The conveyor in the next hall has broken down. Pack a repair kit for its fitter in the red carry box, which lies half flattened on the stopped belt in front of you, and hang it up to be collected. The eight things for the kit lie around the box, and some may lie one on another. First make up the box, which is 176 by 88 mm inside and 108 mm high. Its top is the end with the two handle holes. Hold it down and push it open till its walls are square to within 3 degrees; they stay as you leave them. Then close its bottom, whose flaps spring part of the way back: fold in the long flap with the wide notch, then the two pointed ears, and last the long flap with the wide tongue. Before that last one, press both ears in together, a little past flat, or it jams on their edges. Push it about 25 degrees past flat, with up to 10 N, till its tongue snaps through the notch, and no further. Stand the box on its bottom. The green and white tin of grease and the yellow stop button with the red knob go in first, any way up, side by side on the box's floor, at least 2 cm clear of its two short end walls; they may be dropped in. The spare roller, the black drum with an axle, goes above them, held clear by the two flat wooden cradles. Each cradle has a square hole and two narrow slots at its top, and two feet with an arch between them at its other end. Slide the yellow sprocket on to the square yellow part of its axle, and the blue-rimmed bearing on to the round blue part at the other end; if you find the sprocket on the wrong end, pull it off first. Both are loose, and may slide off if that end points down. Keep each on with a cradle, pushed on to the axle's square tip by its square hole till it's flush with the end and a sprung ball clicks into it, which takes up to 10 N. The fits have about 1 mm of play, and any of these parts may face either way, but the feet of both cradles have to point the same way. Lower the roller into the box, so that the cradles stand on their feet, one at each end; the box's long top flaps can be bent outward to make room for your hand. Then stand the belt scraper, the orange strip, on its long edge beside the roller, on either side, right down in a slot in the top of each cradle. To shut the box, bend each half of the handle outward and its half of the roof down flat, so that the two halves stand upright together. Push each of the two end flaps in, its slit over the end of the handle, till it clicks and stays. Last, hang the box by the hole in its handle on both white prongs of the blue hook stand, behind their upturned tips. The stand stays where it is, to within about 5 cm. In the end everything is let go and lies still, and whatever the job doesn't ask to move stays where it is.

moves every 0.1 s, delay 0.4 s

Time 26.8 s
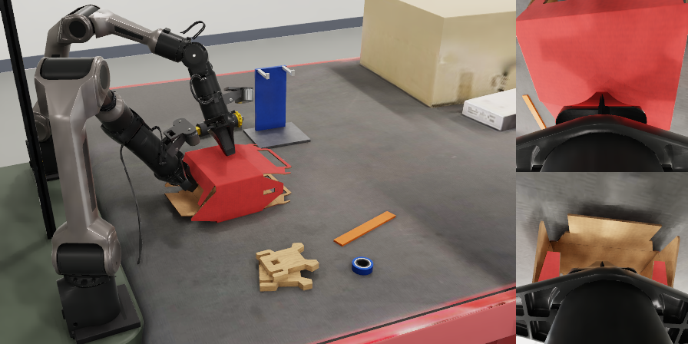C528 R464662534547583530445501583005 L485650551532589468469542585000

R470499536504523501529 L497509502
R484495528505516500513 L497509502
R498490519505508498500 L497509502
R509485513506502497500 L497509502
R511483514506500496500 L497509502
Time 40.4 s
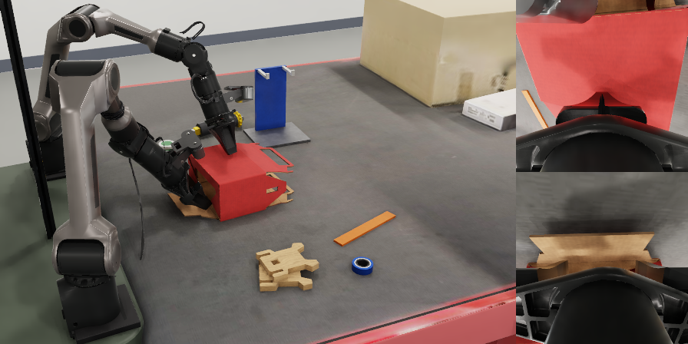C528 R468672541550581531454495589085 L486650553534588468469543585000

R498485488497498497488 L489513502502502506500
R480482479495493500488 L489513502502501506500
R466482472493489503477 L489513502502502506500
R456486470492485506483 L489513502501502506500
R457494472490480508465 L489513502502502506500
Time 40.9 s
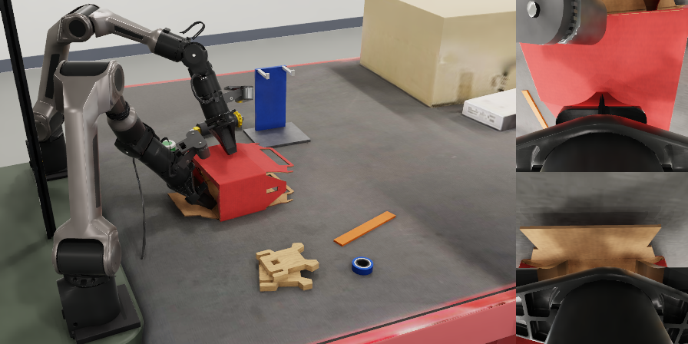C528 R470672542550581530453496588083 L486650553534588468469543585000

R461500475489475509472 L489513502502502506500
R470509481489477509465 L489513502502502506500
R478515487490482509478 L489513502501501506500
R488519492491489509479 L489513502502501506500
R493521496492494508488 L489513502502501506500
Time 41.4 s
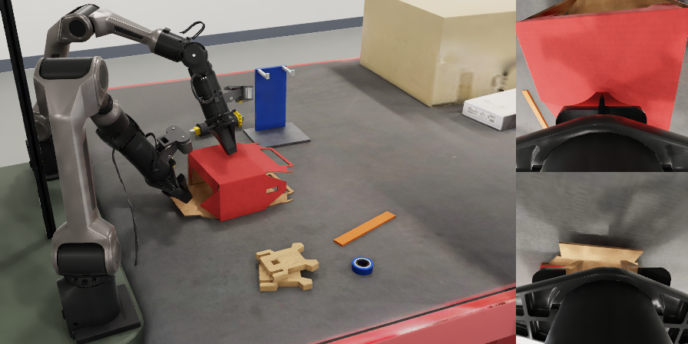C528 R457667533538587531439498579040 L486650553534588468469543585000

R495516498495496506500 L489513502502502506500
R496509501498498503500 L489513502502502506500
R496503503 L489513502502502506500
R496502503 L489513502501501506500
R497502503 L489513502501501506500
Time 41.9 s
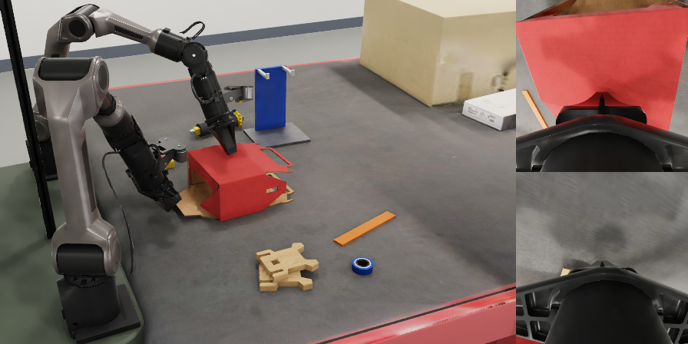C528 R451672528523594524426501567000 L486650553534588468469543585000

R497502502 L489513502502502506500
R497501502 L489513502502502506500
R497501501 L490513502502502506500
R498501500 L490513502502501506500
R498501500 L489513502502501506500
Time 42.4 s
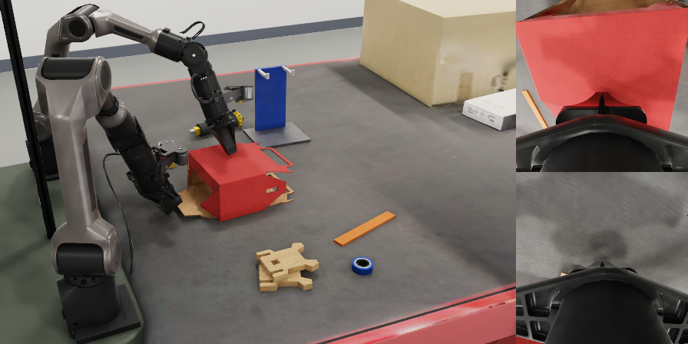C528 R451673528521595523426500567000 L486650553534588468469543585000

R498501500 L489513502501502506500
L489513502502502506500
L490513502502502506500
L489513502502502506500
R502502501501500499500 L489513502501501506500
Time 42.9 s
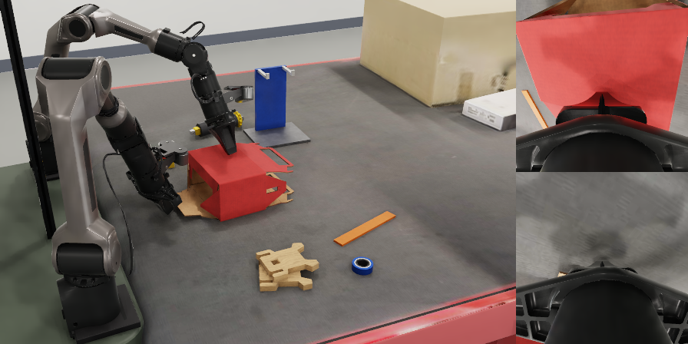C528 R450673528521595524425500567000 L486650553534588468469543585000

R505505503502500498500 L489513502501501506500
R507505503504500497500 L489513502502502506500
R508503503504500496500 L490513502502502506500
R507503501504500495500 L490513502502502506500
R508503500504500494500 L489513502502502506500
R509498501507500492500 L490513502502502506500
R512492502510501490500 L489513501501502506500
R516485504512502488500 L489513501501502506500
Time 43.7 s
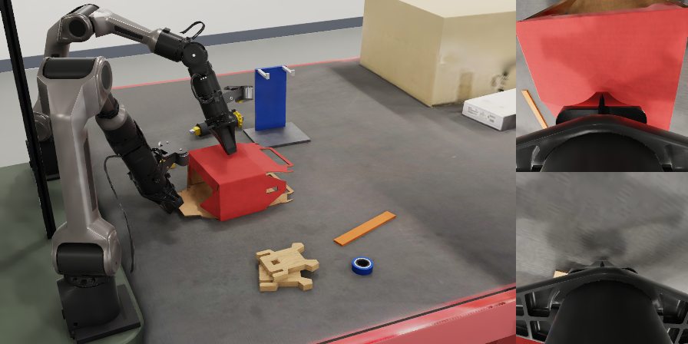C528 R452674530523593529425498566000 L486650553534588468469543585000

R520478506513503486500 L489513501502502506500
R526473509511503487500 L489513501502502506500
R533470509509503488500 L489513501502502506500
R537473509507504489500 L489513501501502506500
R539475510506505490500 L489513500501502506500
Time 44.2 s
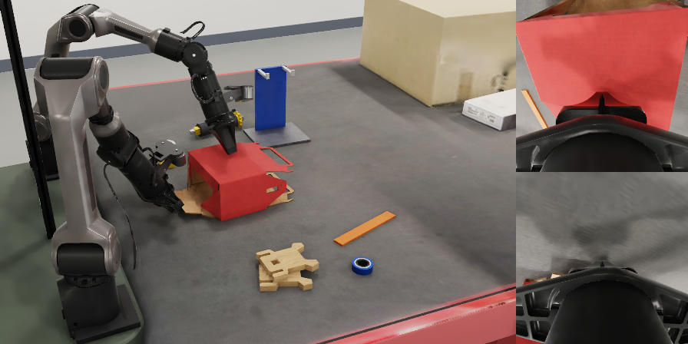C528 R453673532531587539424497565000 L486650553534588468469543585000

R540477511505506491500 L489513500502502506500
R539480510504506491500 L489513500502502506500
R535487508503505492500 L489513500502502506500
R532492507501504493500 L489513500501502506500
R530495506501505494500 L489513499501502506500
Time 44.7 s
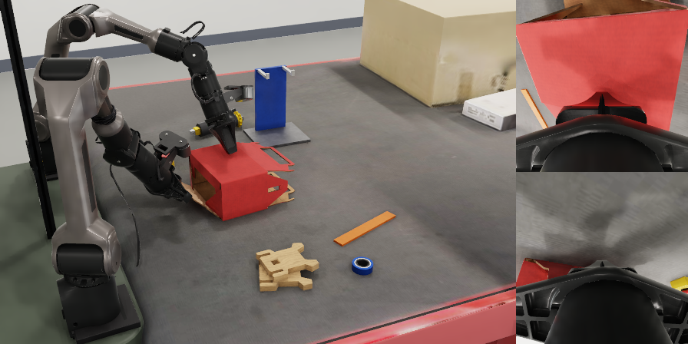C528 R458668535535581547423496564000 L486650553535588468469543585000

R530494506501505494500 L489513500501502506500
R530493505501505494500 L489513500502502506500
R530491505501505493500 L489513500502502506500
R530490505501506493500 L489513500502502506500
R531490504501506493500 L489513500501502506500
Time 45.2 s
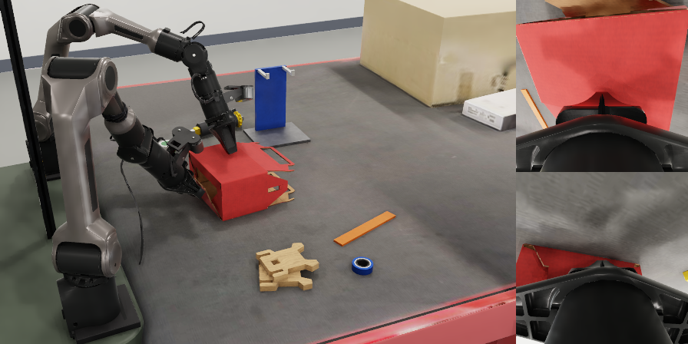C528 R464668539536580548424496565000 L486650553535588468469543585000

R529489502502506493500 L489513500501502506500
R527488501502506493500 L488513499501502507500
R525487499502506492500 L488513498501502507500
R525487499502506492500 L488513498501502507500
R525486499502507492500 L489513498501502506500
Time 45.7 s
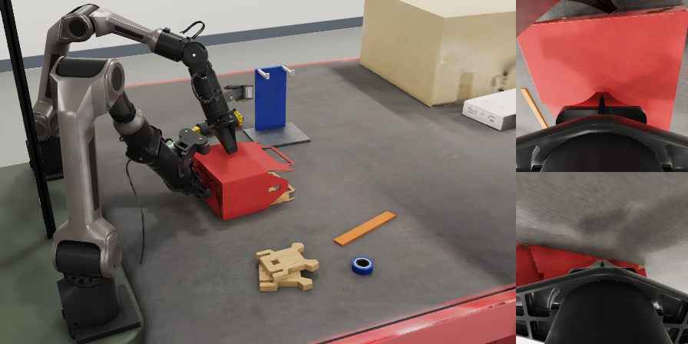C528 R467670541535581547423496564000 L486650554535588468469543585000

R525486499502507492500 L489513498501502506500
R514484493502506493500 L488513497501502506500
R501483488502505494500 L489512498501502506500
R488483484502503494500 L488512497501502506500
R478485483502501495500 L488512497501502506500
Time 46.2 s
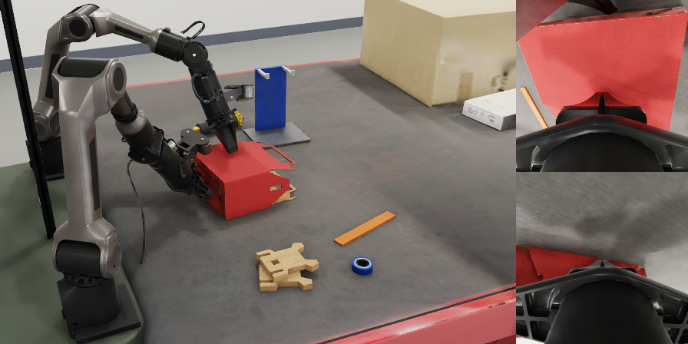C528 R468670541535581547423496564000 L487650554535588469468543585000

R480492487 L488512497501503506500
R486497492 L489512497501503506500
R492500495 L488512497501503506500
R494501496 L488512497501502506500
R495501496 L489512497501502506500
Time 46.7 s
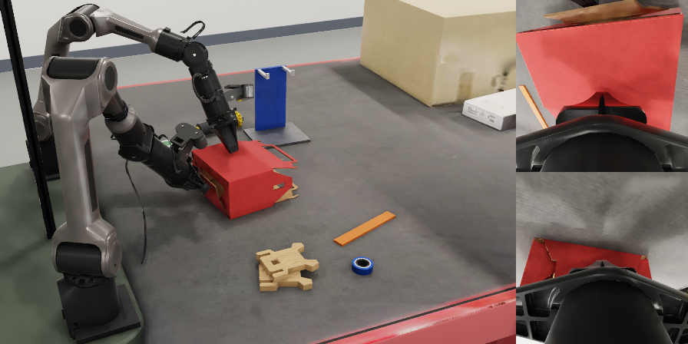C528 R468665538543577547426500568000 L487650555536588469468543584000

R495501496 L489511497501502506500
R496501497 L488512497501503506500
R497501498 L488512497501503506500
R498501499 L489512497501503506500
L488512497501502506500
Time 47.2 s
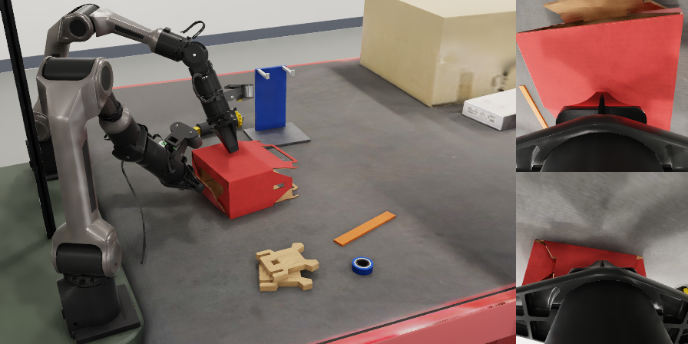C528 R466664537543576548426500567000 L487650555536588469468543584000

L488511497501502506500
L488512497501502506500
L488512497501503506500
R505498502500498500500 L488513497501503506500
R509496503500496500500 L488514498501503507500
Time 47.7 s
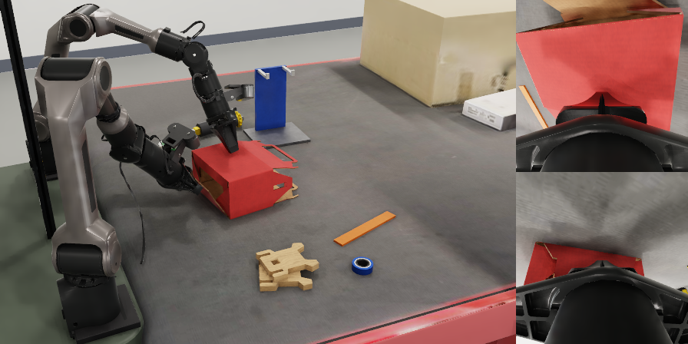C528 R465664536543576548426500567000 L487650555536588469468543584000

R513494505501495499500 L488515498502503507500
R516492506501495498500 L488515498502503507500
R514492506501497498500 L488515498502503507500
R510493505 L488515498501503507500
R508493504 L488515498501502507500
R507493504 L488515498502503507500
R507493504 L488515498502503507500
R507493504 L488515498501503507500
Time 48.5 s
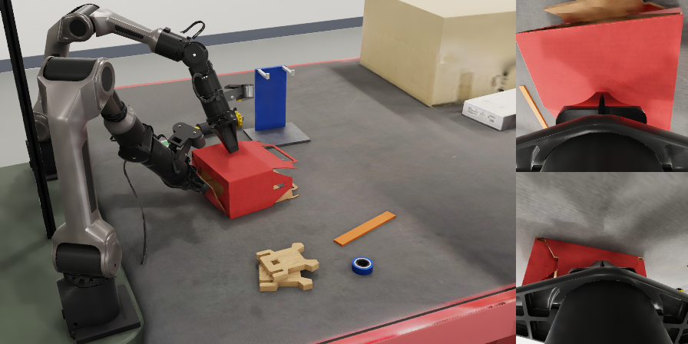C528 R467664537540577550422500563000 L487650555536588469468543584000

R505495503 L488515498501503507500
R503497502 L488515498501503507500
R501498501 L488515498502503507500
L488515498502503507500
L488515498502502507500
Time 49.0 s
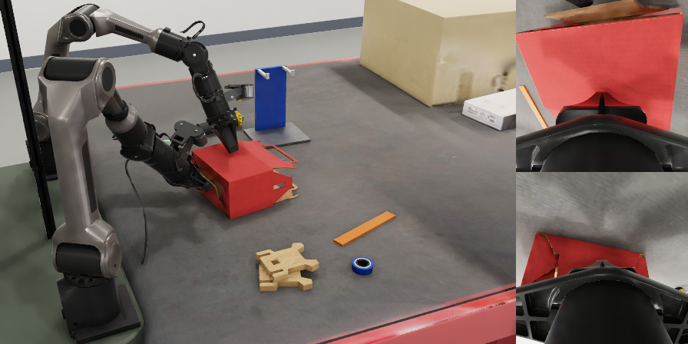C528 R469663537541576550422501563000 L487650555536588469468543584000

L488515498501502507500
L488515498501503507500
R504500503501501500500 L488515498502503507500
R507500505 L488515498502503507500
R510501506501502500500 L488515498501502507500
R509505505499502500500 L488515498501503507500
R508508505 L488515498501503507500
R509509505498502500500 L488515498501502507500
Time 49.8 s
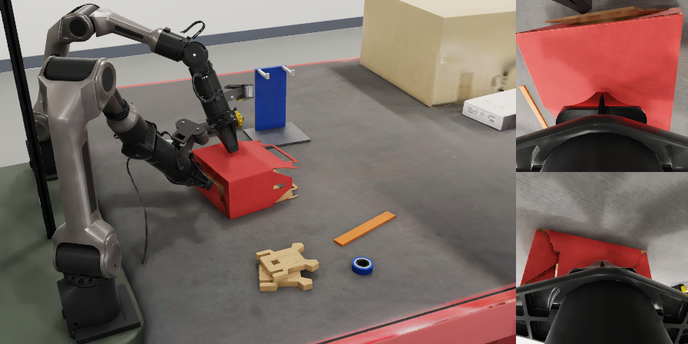C528 R470662538542575551423500564000 L487650555536588469468543585000

R510510504 L488515498502502507500
R509511503498502501500 L488515498502503507500
R509512503497501501500 L488515498501503507500
R508513502497501501500 L488515498501503507500
R509513502497501501500 L488515498501502507500
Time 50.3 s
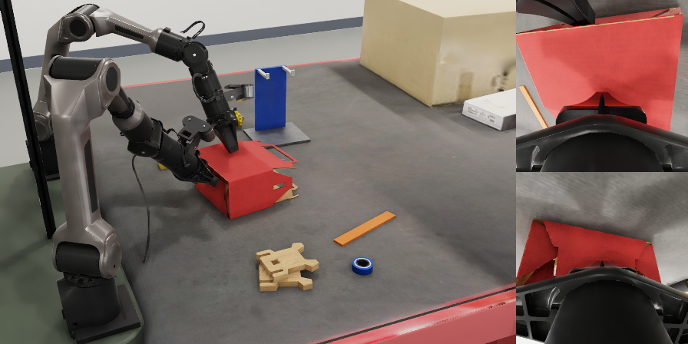C528 R473661541543575551425499566000 L487650555536588469468543585000

R509512502 L488515498502502507500
R508509501 L488515498502503508500
R506506500 L487515497501503508500
R505505499 L487515497501503507500
R504504499 L487515497501502507500
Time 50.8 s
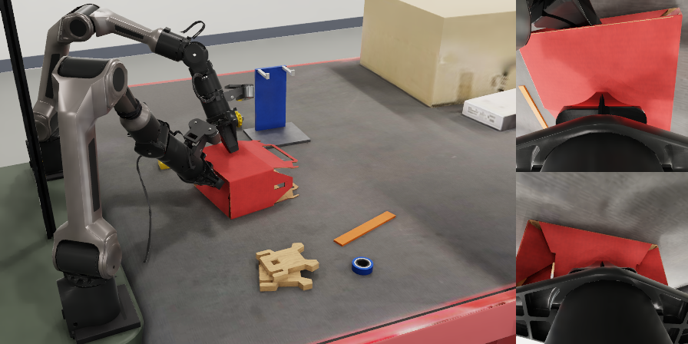C528 R476664542543576549425499566000 L487650555536588469468543585000

R504504499 L487515497501502507500
R504504499 L487515497501502507500
R495501493499499500500 L487515497501503507500
R485498488 L487515496501503507500
R477497483499497500500 L487515496501502507500
R470495481499495500500 L487515496501502508500
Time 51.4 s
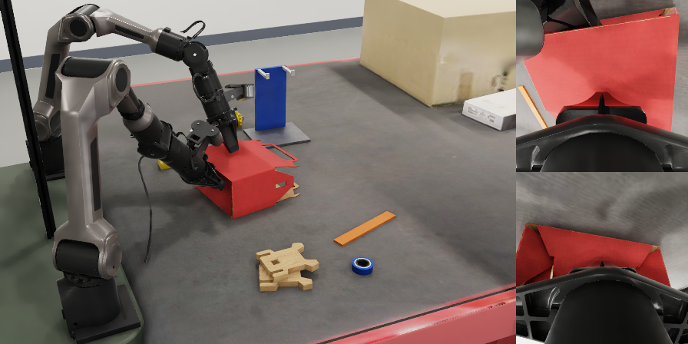C528 R476665543542577548425499567000 L487650555536588469469542585000

R475498486499496501500 L487515496501502508500
R483501492500497501500 L487515496501503507500
R489504495 L487515496501503507500
R490504496 L487515496501503507500
R490504497498497500500 L487515497501502507500
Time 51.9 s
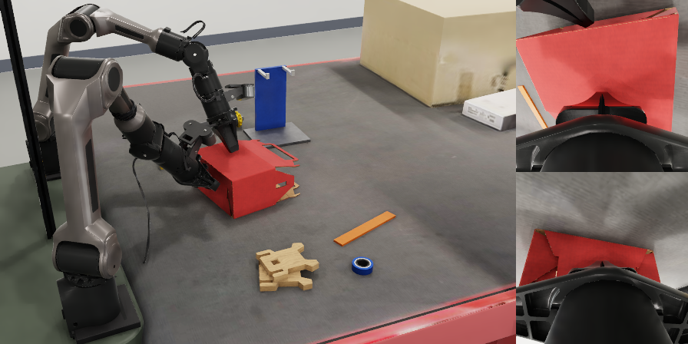C528 R472663539542576549424501565000 L487650555536588469469542585000

R491504497498497500500 L487515496501502508500
R492504497498498500500 L487515496501502508500
R495502498 L487515496501503507500
R498501499 L487515496501503507500
L487515496501503507500
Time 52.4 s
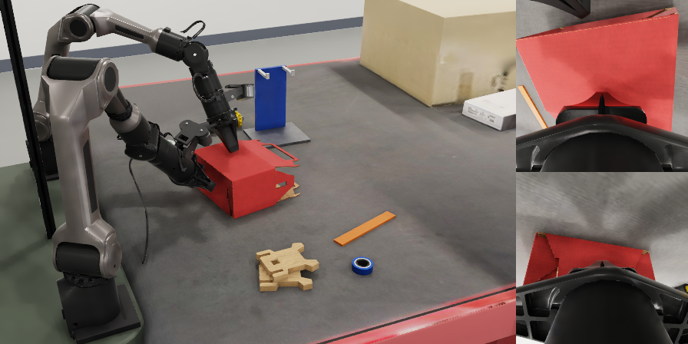C528 R471663538542576550424500564000 L487650555536588469469542585000

L487515496501502507500
L487515496501502507500
L487515496501502508500
L487515496501503507500
L487515496501503507500
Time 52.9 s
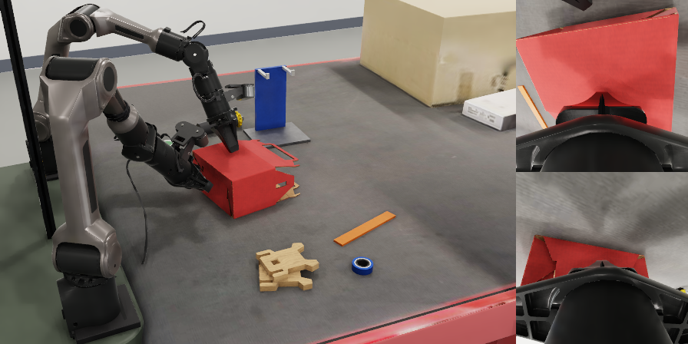C528 R469663537541577550422501563000 L487650555536588469469542585000

R493499496 L487507496501503507500
R486497491 L487499497501502508500
R487492486500501499500 L486492496501502507500
R491488484500503499500 L487485496500502506500
R509477478499509498500 L491477496500502504500
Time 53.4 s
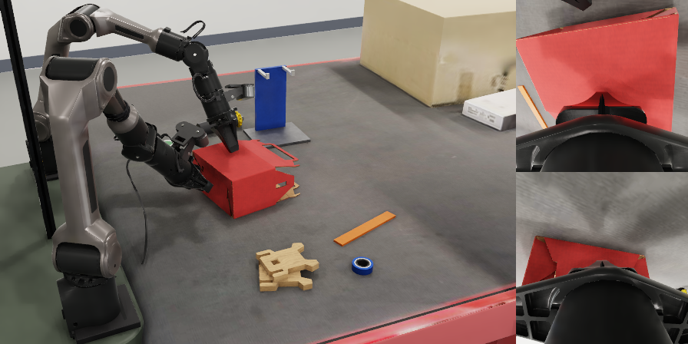C528 R469664537541577549423500563000 L487650555536588469469542585000

R524469473498515497500 L495469496
R536467466494520501500 L494469509499499500500
R543467464491523505500 L492469521499496497500
R542476468489519513500 L485473538497492495500
R538483474489515520500 L476477551496489494500
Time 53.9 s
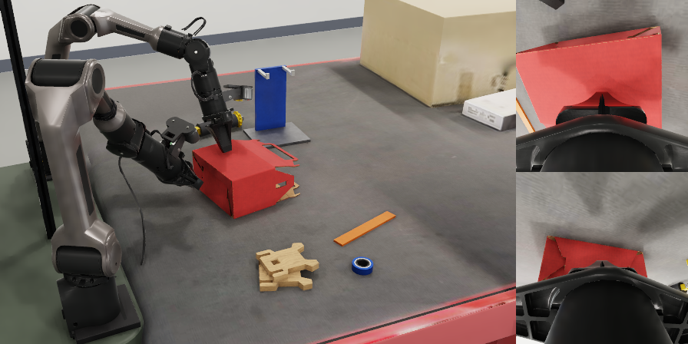C528 R467657531545575547426502568000 L482651556525592471466537587000

R535492489492507527500 L480492543494489492500
R534498501496502531500 L490505529492489490500
R538508514504495535500 L506509508493491489500
R542514522511491537500 L518507493495494490500
R540519527517489534500 L525499486497496490500
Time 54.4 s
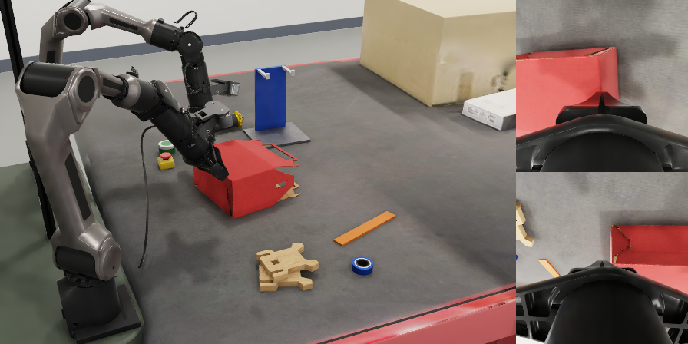C528 R483646515545587519451506587000 L471651569518594472457533584000

R535520528521489530500 L526498483498497491500
R521519527519492520500 L521492487498498492500
R511517526516496513500 L518486491498498492500
R503514526512500505500 L516481495498498492500
R499512526509502501500 L515480496498498492500
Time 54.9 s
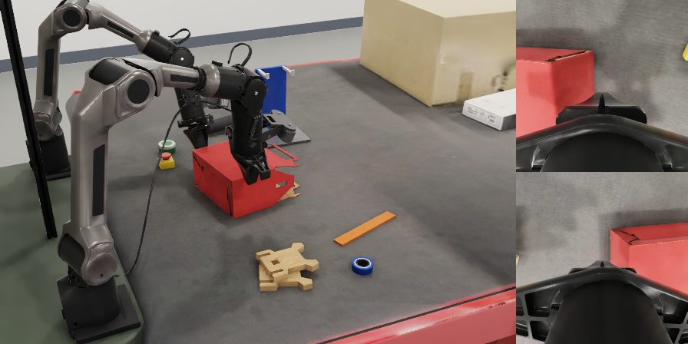C528 R497651517493597522450477584000 L468662572522592469451538578000

R502506520507503499500 L515480496499498492500
R504502516506504498500 L515480496499498493500
R505498513506504498500 L513481497499499493500
R505497511505504499500 L511483498499499494500
R505497511505504499500 L507488499499499496500
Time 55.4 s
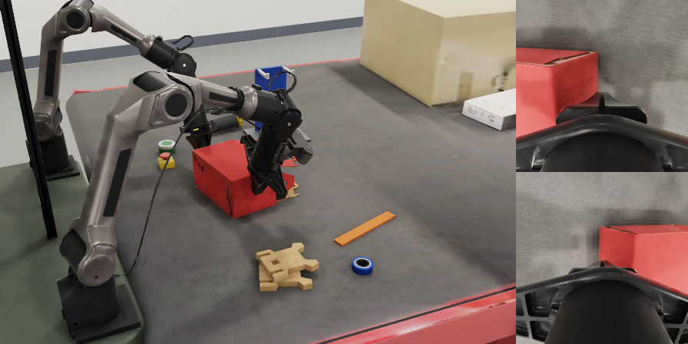C528 R499659523475591532450460576000 L469664570523592468451539578000

R505497511505504499500 L504494500
R505497509505503498500 L502498500
R504498506503502499500
R501499503
hold
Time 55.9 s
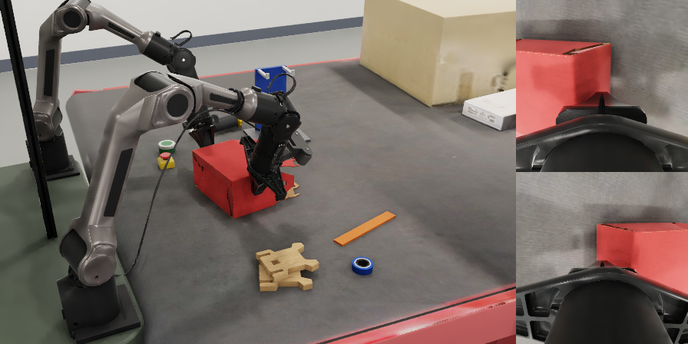C528 R499660524475591533450459576000 L472660569528590468452542577000

hold
hold
R495499507 L505500493
R490499514 L509499486
R491499513 L508500487
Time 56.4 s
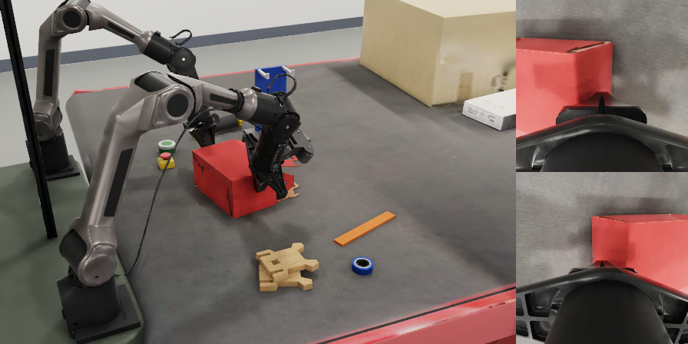C528 R500660527477590537451457576000 L473659569529590467452543577000

R493499510 L505502490
R492499510 L502502490
R491498510 L501502490
R489492507503501498500 L502495488501503498500
R488485504505503496500 L503488486502505495500
R486482500506504493500 L503485484504506492500
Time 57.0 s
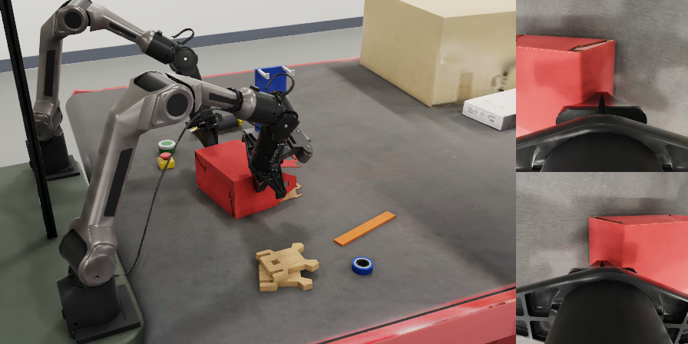C528 R500660527478591536452458577000 L475659569530590469452542577000

R486480498507505492500 L504481484505506489500
R487482497508505490500 L505481483505506487500
R488484497509505490500 L505484482506506486500
R489487496510505489500 L506486480506506485500
R491488495510505488500 L506487479506507484500
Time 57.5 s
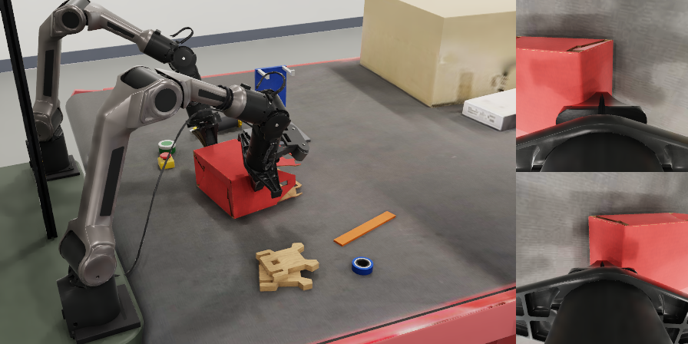C528 R499658525484591538452459578000 L474658567530591470456541580000

R492490494509505487500 L506488478505507483500
R493491494509505486500 L507488477505506482500
R493493493507505486500 L507489476505506481500
R494495493506505486500 L507489475505506480500
R493497493504505485500 L507489476505506478500
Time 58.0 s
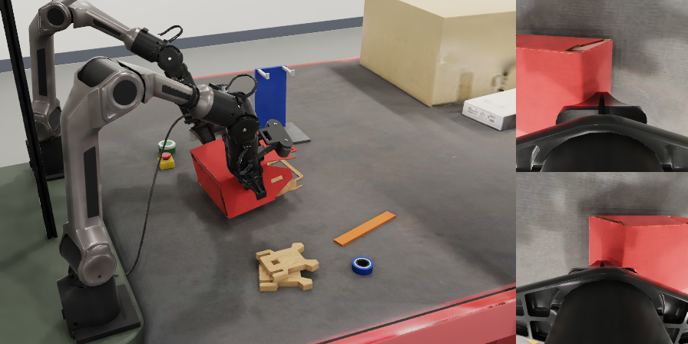C528 R495654519500589546451460578000 L474654564540588475468539586000

R492498493503505484500 L507489476505507477500
R492499494502506483500 L507489477505507477500
R493500495502506482500 L506488476506507476500
R493500496505505480500 L505489477507505476500
R493500497507502479500 L503491476507504477500
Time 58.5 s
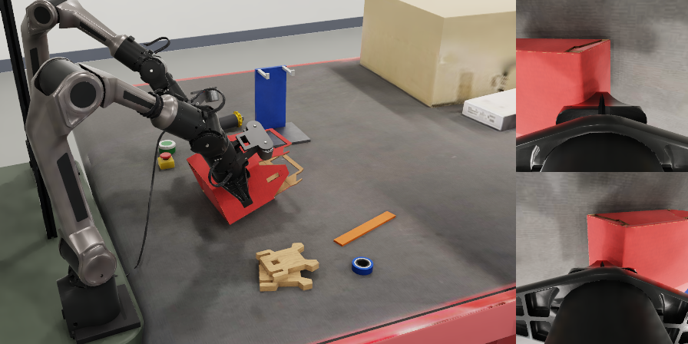C528 R491652512524583551450465579000 L473654557555580478482538591000

R495499500509497478500 L500494477508503478500
R497495504512494478500 L497496478509503479500
R494497508510491483500 L494499481508504483500
R492498509509490486500 L493502483508504487500
R491499510507490490500 L490506484506505491500
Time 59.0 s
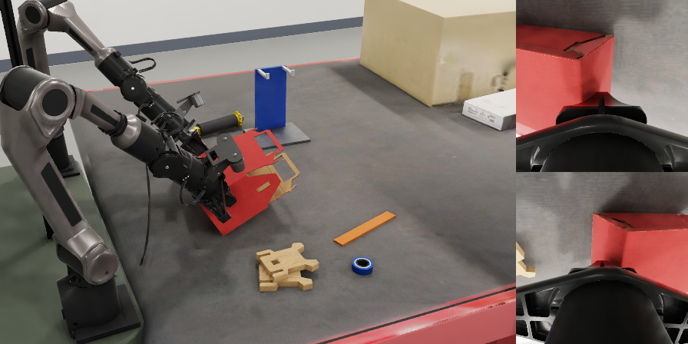C528 R486655505546574550453472584000 L473654552573566480494534594000

R489501509505490493500 L487509484505505495500
R487503509503491497500 L484512484504506499500
R486505508502492499500 L483513484503506502500
R486504508501493501500 L483513486502506503500
R486504508501493501500 L484513487501506504500
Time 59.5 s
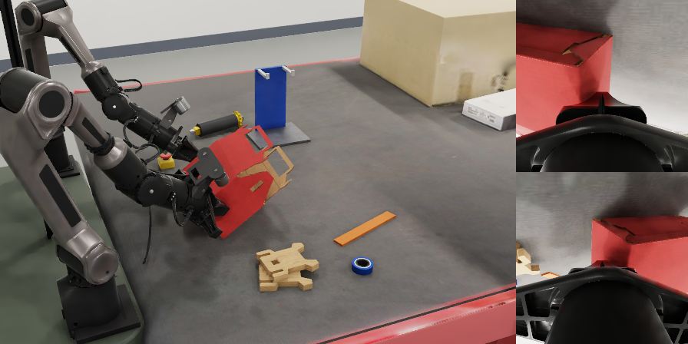C528 R482657501553562557448471580000 L470655549583554485497530595000

R487504508501493501500 L485512488500506504500
R489504508501493501500 L487511489500505504500
R494500509502494500500 L491506492501505502500
R497496510503494498500 L495502495502505500500
R501492509503494496500 L498497498502504498500
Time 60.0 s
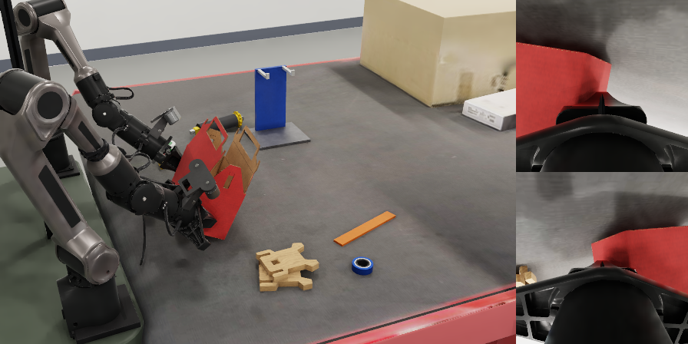C528 R476663498547567557448469580000 L462661546578560484496531595000

R504489508504495495500 L500494501503504496500
R506488505503495495500 L500493505503504496500
R508488501503496495500 L499493509503504496500
R507491502502497496500 L500496508504503497500
R505495505502497496500 L501499508504502497500
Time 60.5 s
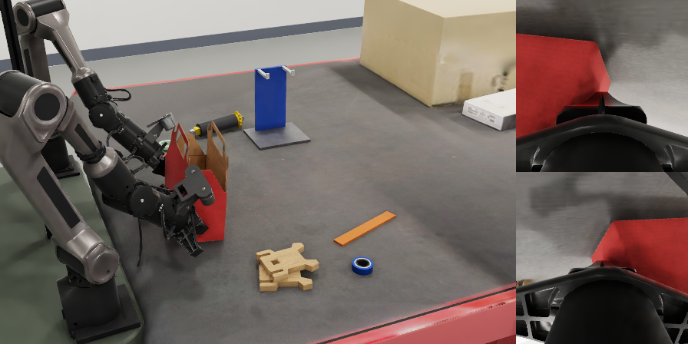C528 R472665497542571557448467579000 L458664544574565482495533594000

R504497507502497497500 L502500507504502497500
R504496507502497497500 L502500507504502497500
R503496508502497497500 L502500507504501497500
R503497508502497497500 L503500507504501497500
R503497507502497497500 L503500505504501497500
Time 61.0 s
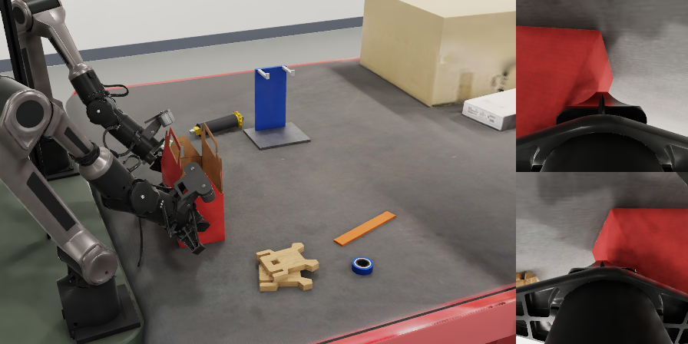C528 R473663496544569558447468578000 L457662544574564479498534594000

R503496506502497498500 L503499504503501497500
R503497504 L502499502
R501498503
R501499502
hold
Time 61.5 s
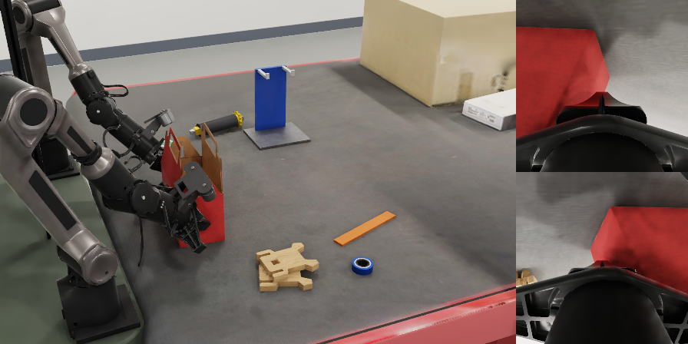C528 R473663497544568559445468577000 L457662545575563480499532595000

hold
hold
hold
hold
hold
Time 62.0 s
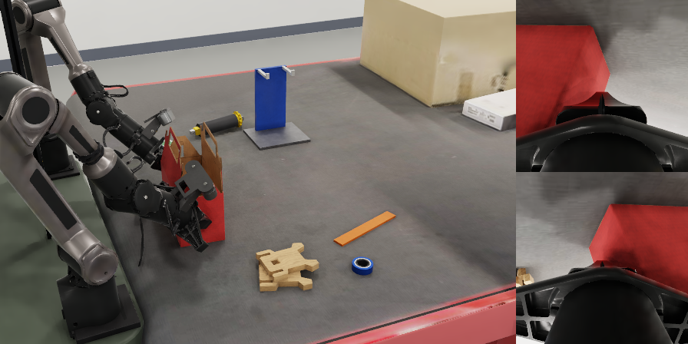C528 R474662498543567560444468576000 L458661546576562480500530595000

R502499495 L496493504
R503498491 L492486509
R503497488 L489478512
R502496488 L487476512499501502500
R501497487 L492474507504510503500
R501499487 L497472503508519504500
R501499487 L502471497513529505500
R500500486 L503469494515535506500
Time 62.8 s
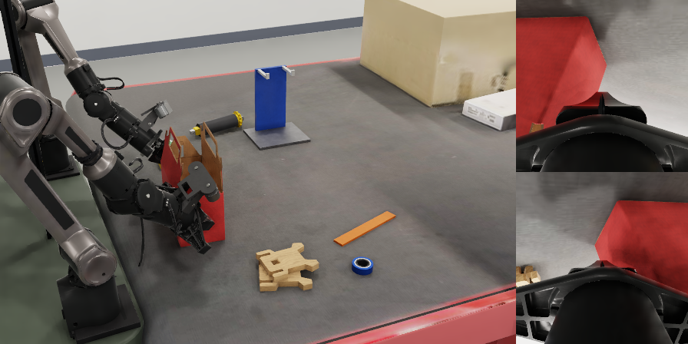C528 R475662495544567560445468577000 L456656549577561481500530596000

R500500486 L501472493516539506500
R501501485 L498474492516541506500
R505500483499505501514 L496475490513543505500
R509498480500508500507 L495477488511543506500
R519494477504518499519 L493476486509544505500
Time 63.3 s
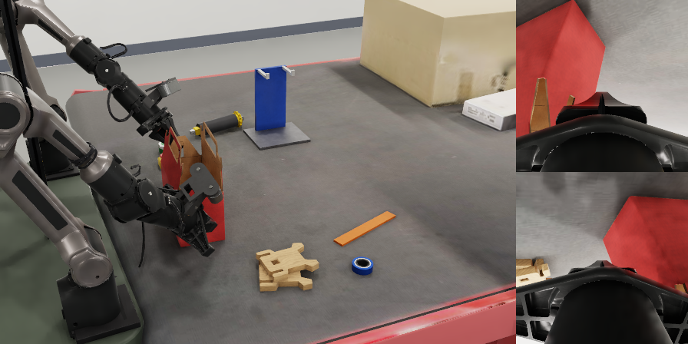C528 R477660491544566561443468575000 L457646552566568469527517595000

R527492476508526498514 L492473484507544504500
R528492476510530499527 L491471482504542502500
R526495475510531500519 L490470481501540501500
R523496475510530502527 L491482473498530503500
R521496476510528503519 L492493465496521506500
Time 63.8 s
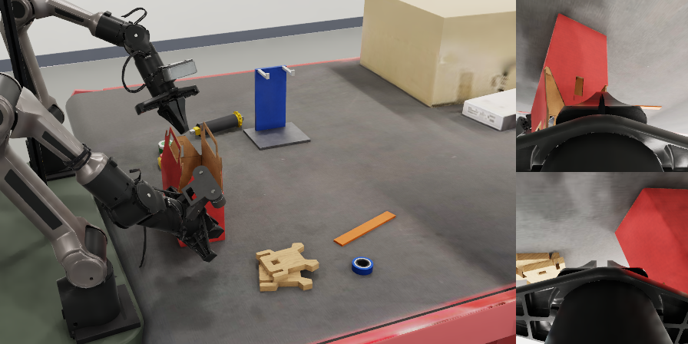C528 R481657485550563559449466579017 L460635551542578454575499566000

R522495474510528504512 L492505464500511509514
R524494474510528503500 L491511464504507510508
R517495483507519502500 L490514469506504510515
R508498491503510501500 L491514473505502509509
R502500498 L490516479503501509527
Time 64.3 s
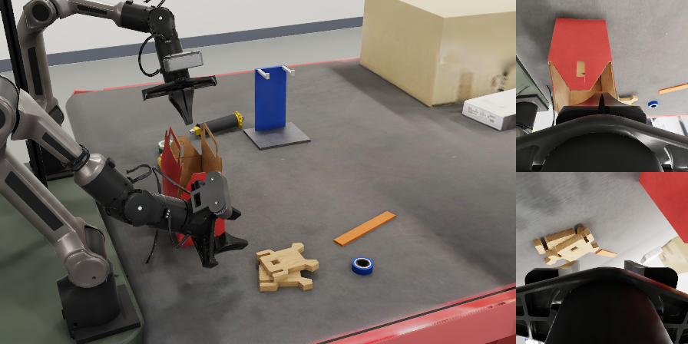C528 R492653476572554544483453587057 L463630546524581447595493532002

L486521483501501510522
R499500502 L486519487499501508532
R499500503 L487514487497500506522
R499500502 L487507488497501505520
L487502489496501505510
